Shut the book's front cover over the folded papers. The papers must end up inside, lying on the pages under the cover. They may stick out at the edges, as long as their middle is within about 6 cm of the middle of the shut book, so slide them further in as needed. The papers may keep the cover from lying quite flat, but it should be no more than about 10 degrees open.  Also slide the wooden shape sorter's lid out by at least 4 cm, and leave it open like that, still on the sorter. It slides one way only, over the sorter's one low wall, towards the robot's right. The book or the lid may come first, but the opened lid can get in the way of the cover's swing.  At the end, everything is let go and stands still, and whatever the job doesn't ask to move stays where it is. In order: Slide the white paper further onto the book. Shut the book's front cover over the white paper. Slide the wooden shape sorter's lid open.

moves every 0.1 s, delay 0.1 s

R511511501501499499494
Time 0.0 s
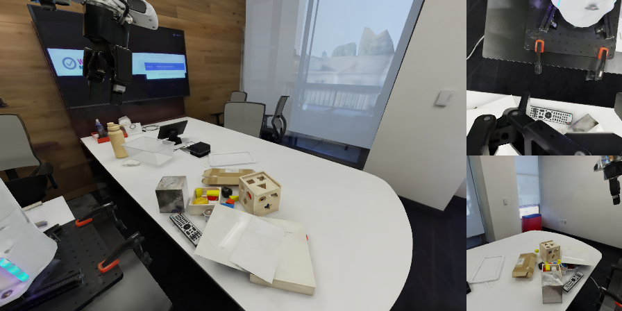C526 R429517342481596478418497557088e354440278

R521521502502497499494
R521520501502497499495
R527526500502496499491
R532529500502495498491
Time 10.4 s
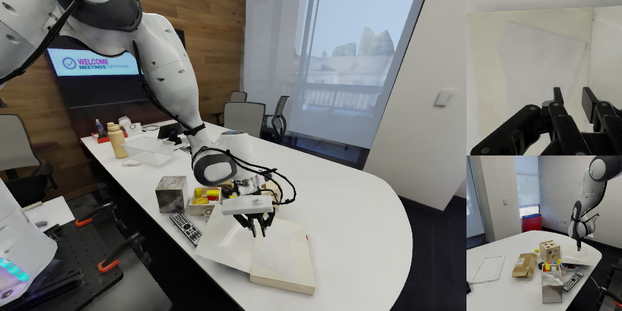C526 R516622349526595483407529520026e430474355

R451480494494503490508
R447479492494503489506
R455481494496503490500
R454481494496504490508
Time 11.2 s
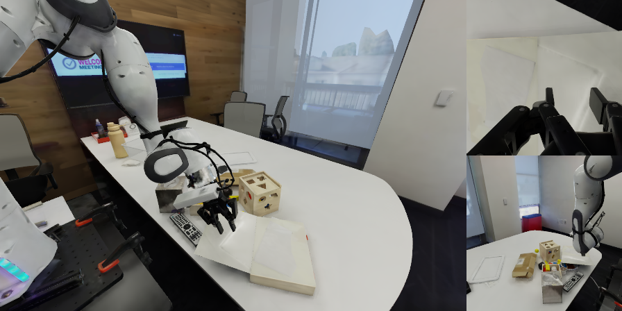C526 R490617349541587471414547518042e402473373

R462485492494503487509
R459484491494503486506
R467485493495502487500
R471499494496502488500
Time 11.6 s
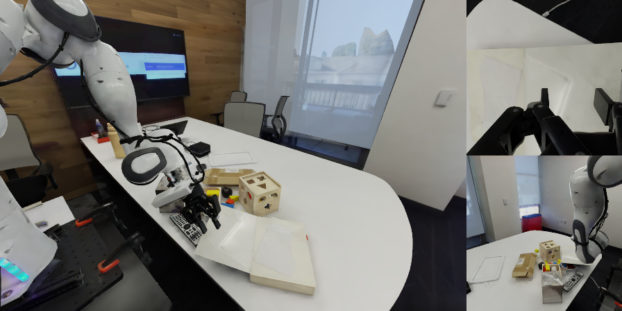C526 R478615348548581466418555517051e385479380

R476511493497502490500
R480519492497502491500
R487516493498502492500
R499515494499501493500
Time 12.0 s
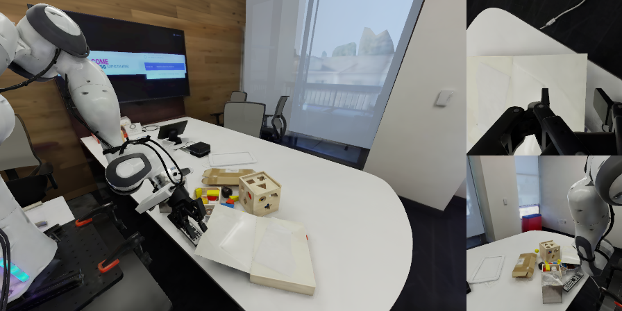C526 R469620346552576462422561515050e372487384

R509513496501501494500
R513512496502501496500
R514511496502502497500
R513510497503502498500
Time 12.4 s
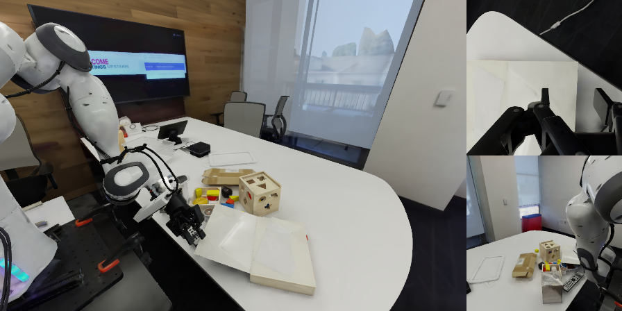C526 R470625344555574461424563513050e371494386

R511509499503502498500
R509508500503501498500
R508507500502500498500
R507507500
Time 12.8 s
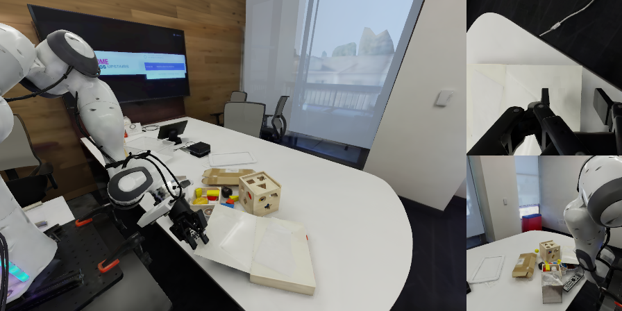C526 R472627343554574461424563514050e374497387

R507505501
R505503502
R505501503503501499500
R503499503503501499500
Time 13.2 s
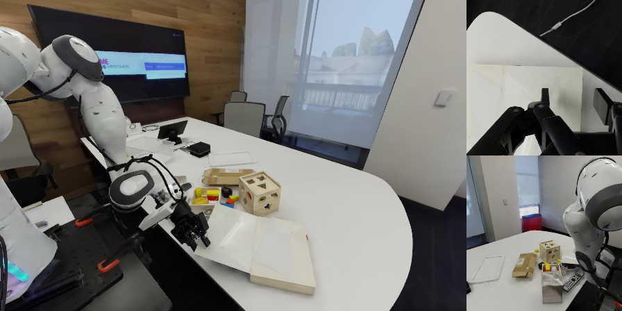C526 R473629342555574460424564514050e376499388

R503498503503501499500
R502498503
R502498503
R501498503
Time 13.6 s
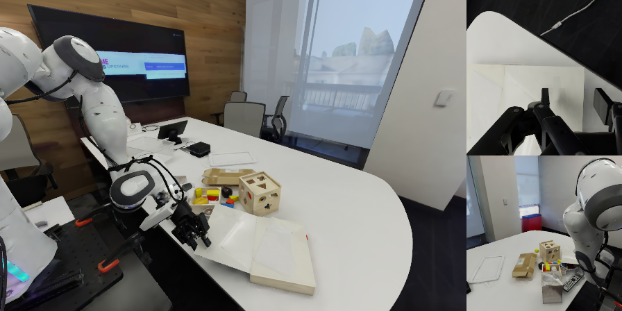C526 R474629342555574461425564515050e377500388

R500498502
R500498501
R499498500
R499498500
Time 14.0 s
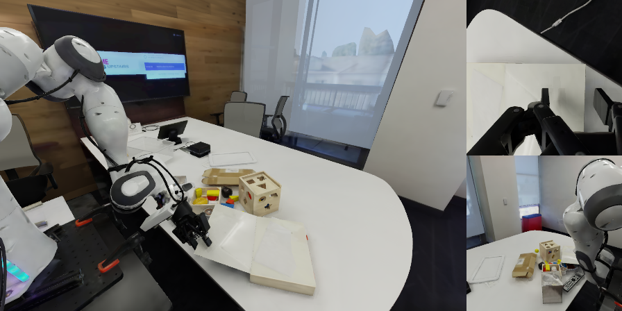C526 R474630343556574462425564516050e377499388

R499497500
R499497500
R499497500
R499498499
R499498498
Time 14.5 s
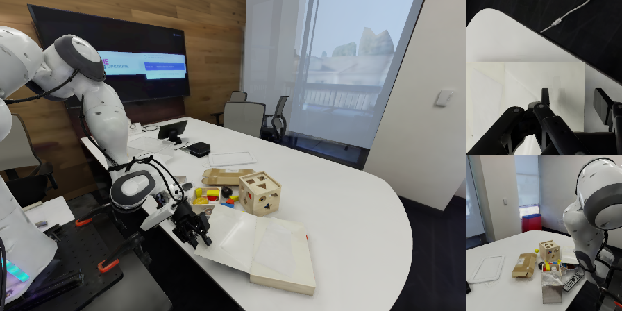C526 R474629343555574462425564516050e378499388

R499499498
hold
hold
hold
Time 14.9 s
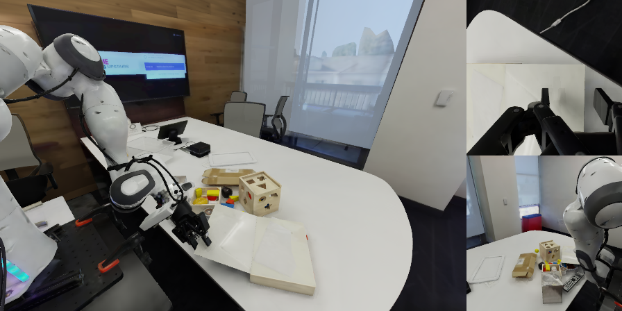C526 R474629343555574462425564516050e378498387

hold
R506493499500499501500
R512486498501499502500
R516475497503498505500
R518467497505498509500
R519460497507497514491
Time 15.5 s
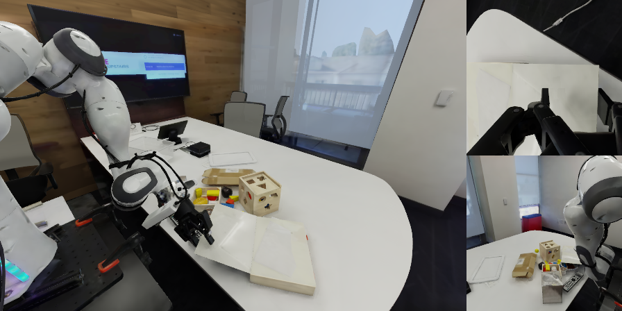C526 R478625342554576463423562515050e385491384

R519454498509497517492
R524450499512496519482
R527449499514496521489
R534452499514496523487
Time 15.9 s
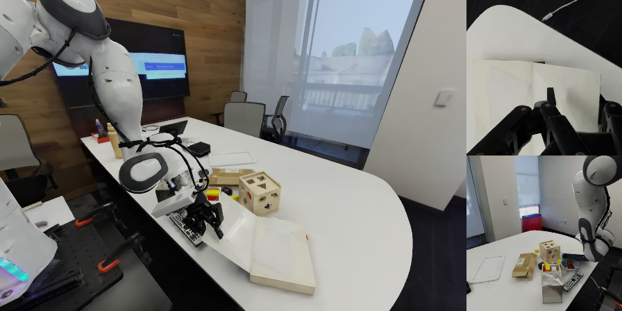C526 R486614339545584470416551517035e400473373

R541454499515496524500
R546462502514496521500
R548470504513496518500
R544479505511496516500
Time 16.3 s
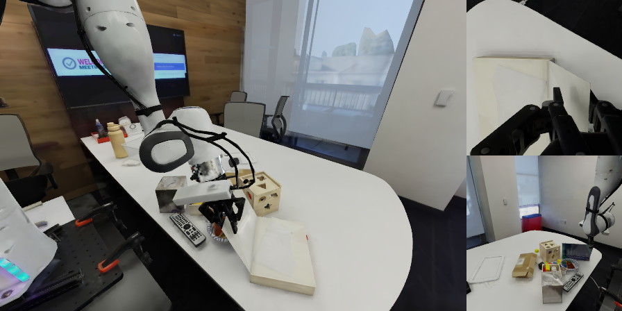C526 R500600335524596484406527522026e416452343

R542492507510496516500
R541503508510496518500
R534510510509497516500
R535520511510498517515
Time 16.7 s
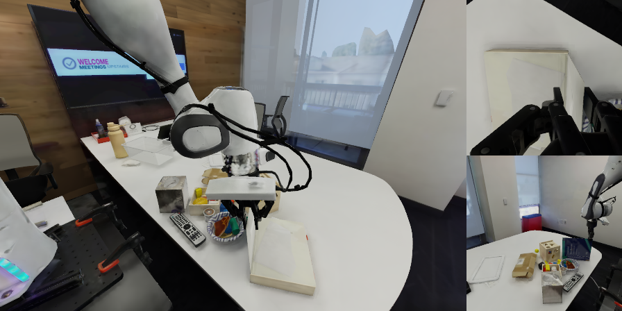C526 R513594331511599495403512522026e424450328

R537531512512498519515
R528533515509498515512
R532540515510498514519
R533544516510499514515
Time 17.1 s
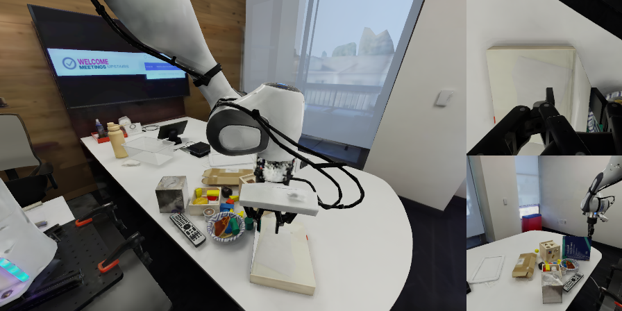C526 R522596328499600503402498522041e433456322

R535546518511499515515
R538551517511499514517
R538555517511499512509
R534556519511500510508
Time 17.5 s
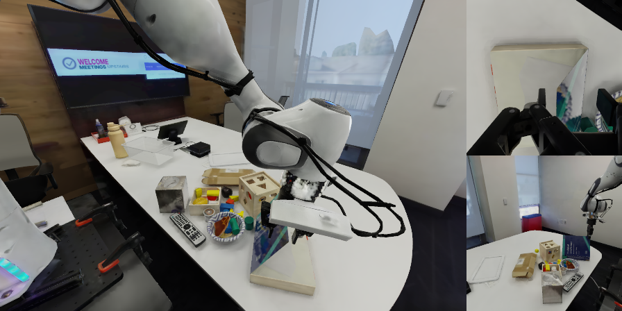C526 R532602326488599510403486522065e443467319

R532559521511500509500
R530561522511500508500
R522552524509499507500
R518552524508499505500
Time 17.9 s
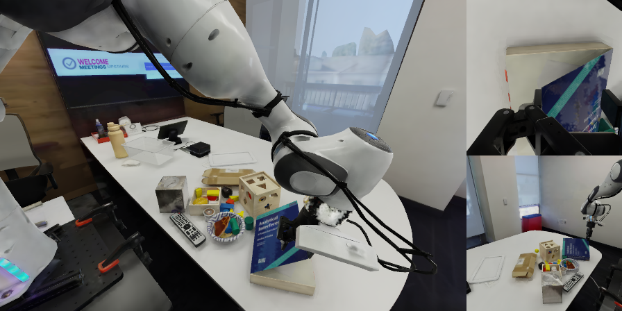C526 R541613324484597516405480523064e452481315

R515552525508499504500
R512552526507499504500
R510553525506499504500
R508550524506499503500
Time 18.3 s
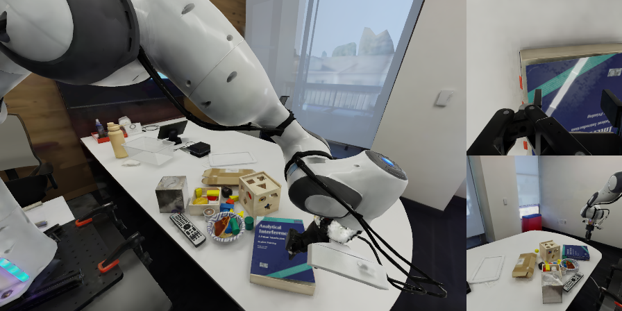C526 R546622324483597518405479522064e456493313

R507547524505499503500
R508540524505499503500
R510535523505499504500
R510523523505499504500
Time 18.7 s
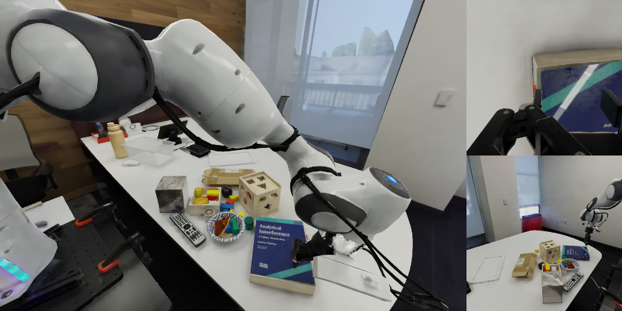C526 R550628324483597518405479522064e458502312

R509514522505499503500
R504500523504500503500
R499489525503501503500
R487480541501506504492
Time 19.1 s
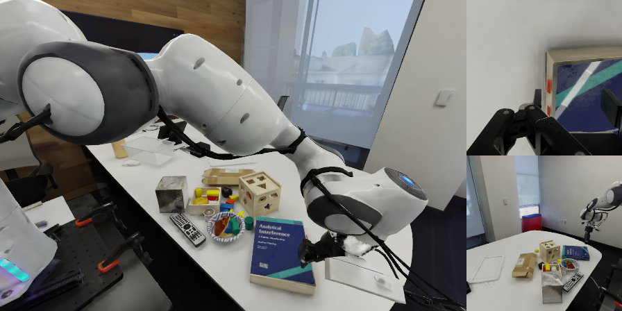C526 R555625323484597520404480521064e458505312

R476473557499512504492
R464470574497517504484
R463482565498514503491
R457484567497516503493
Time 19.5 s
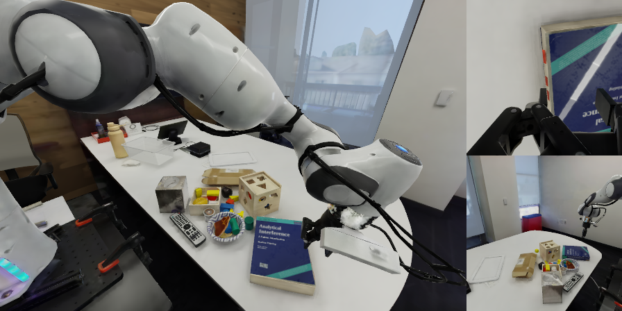C526 R555613335488597519407482533046e456495317

R457490558497517503491
R458491555496518503491
R459491554496517502493
R465497544497513502500
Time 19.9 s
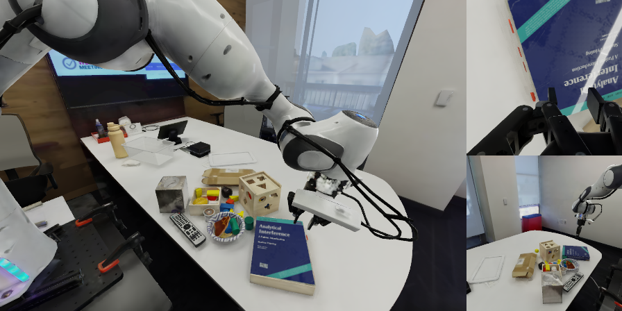C526 R549605348491598516413484547038e451483324

R465499545497513502491
R466501547497514502491
R465501552497515502493
R468504546498512502500
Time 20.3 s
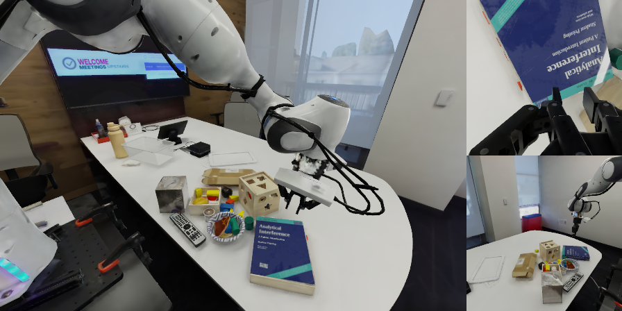C526 R544600358494599514419487558029e446476330

R468506548498512502494
R467507548497513502494
R466508552497514502500
R470510545497511501500
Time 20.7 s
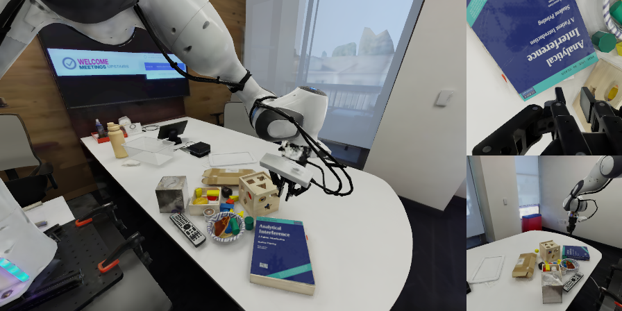C526 R539597369496599511426489567022e442473336

R469512547497510501494
R468513548497511501494
R467514551496512502495
R470515543497510502500
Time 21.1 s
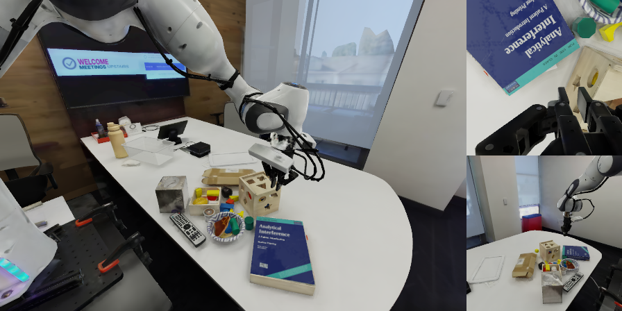C526 R535596381498600510434491574016e438471342

R470515545496509501494
R470515545496510501494
R469515549495511501494
R472516542496509501500
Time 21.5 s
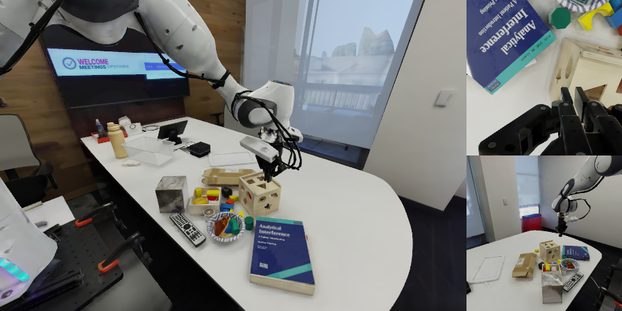C526 R530595392499600508441493580010e434471348

R472516544495509501494
R473517545495510500494
R474517547495510500495
R476518544495509500500
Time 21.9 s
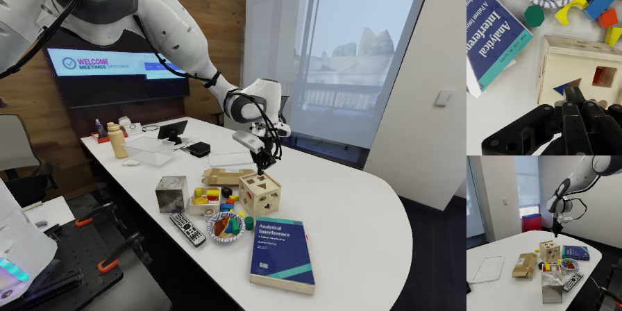C526 R524594402500600505449495586004e431471352

R480526538495507501500
R483533530495505501500
R486538524496504502490
R487538521496503502497
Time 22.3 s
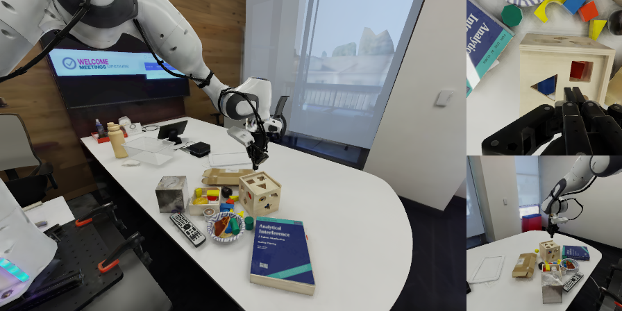C526 R521596409501600504454497589004e429473356

R488536520496503502497
R488533521496502501500
R487531521497502501500
R486530520497502501500
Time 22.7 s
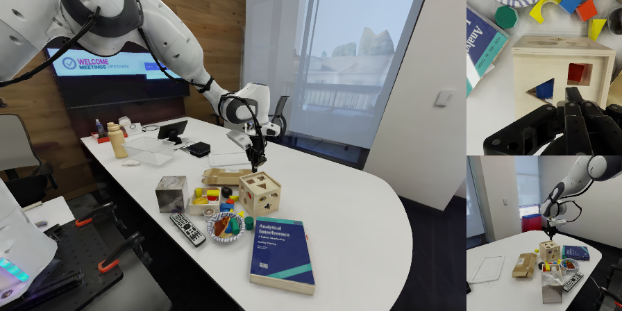C526 R521599411501600503456498590000e429476358

R486530520497502501500
R487529519497501501500
R488527517497501501500
R489526515497500501500
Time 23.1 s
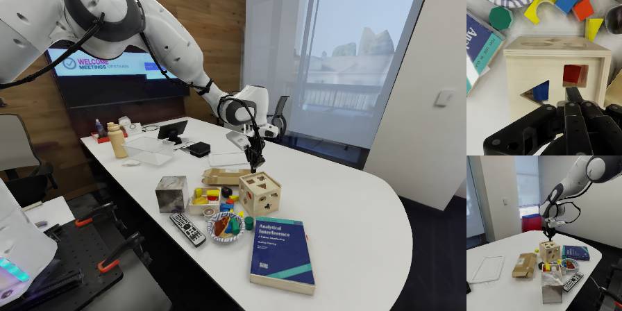C526 R520601413501600502458499591000e429477359

R489524514
R489523513
R488523513
R489522512
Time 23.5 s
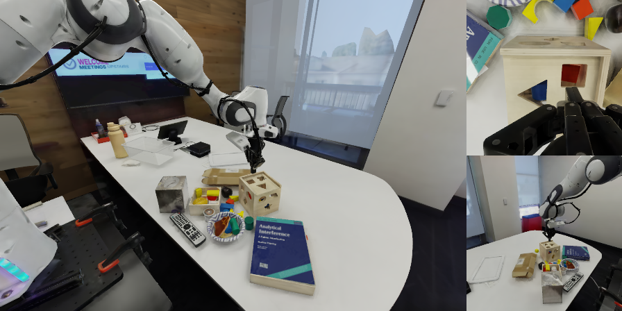C526 R519603415501600502457499590000e429479360

R491518507
R496511502
R500503499
R501497498
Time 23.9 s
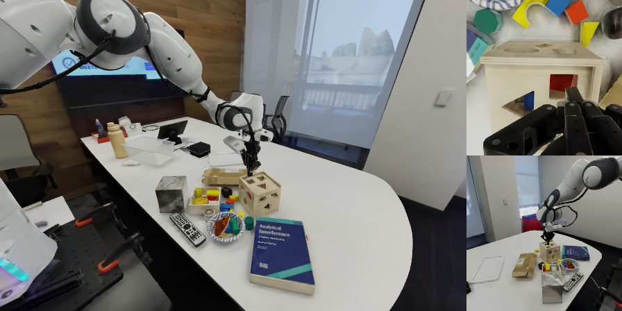C526 R517608417501600499457501590000e429483363

R500495498
R498496499
R497498500
R496498500
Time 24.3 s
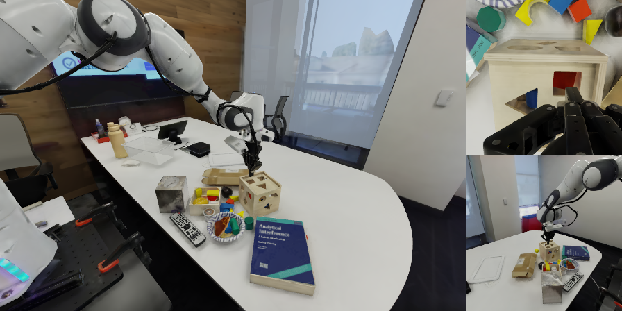C526 R518608416501600499457502590000e429483363

R497498500
R497498500
R497498500
R497498501
R497499501
R497499500
R497500499
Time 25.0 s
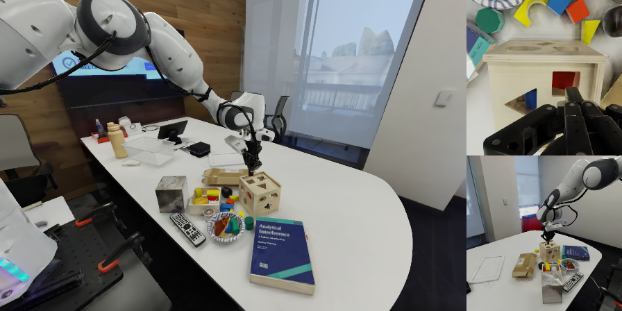C526 R518607417500600500458501591000e429483363

R498500498
R498500498
hold
hold
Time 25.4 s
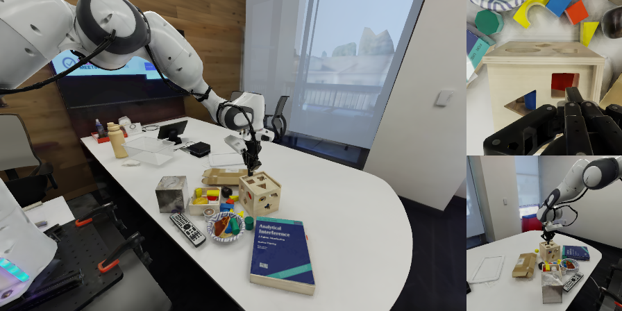C526 R517607416500600499458500591000e429482362

hold
hold
hold
hold
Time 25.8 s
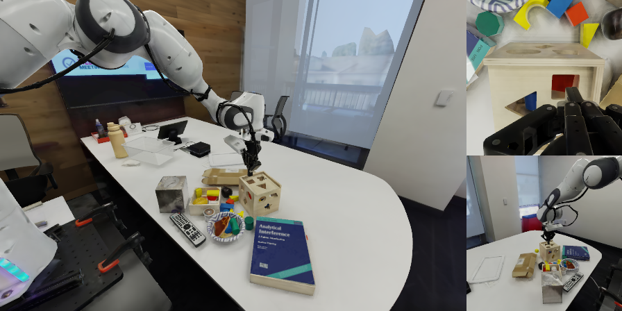C526 R517607416500600499458500591000e429482362

R504508501500501500500
R507516502
R508521502
R509525503
R510526504
